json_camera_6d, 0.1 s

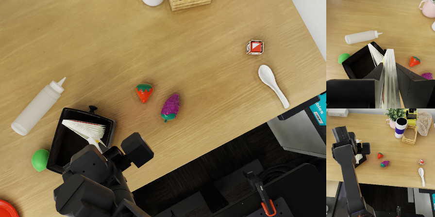R -133 85 620, -39 -48 78, 81 -58 4, 14. Camera 858, 0 -5 -100
{"arm": {"position": [-0.133, 0.085, 0.620], "rotation": [-0.437, -0.653, -0.618, 0.812, -0.582, 0.041], "gripper": 0.014}}

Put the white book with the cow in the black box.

{"arm": {"position": [-0.185, 0.089, 0.611], "rotation": [-0.549, -0.490, -0.677, 0.638, -0.769, 0.039], "gripper": 0.000}}
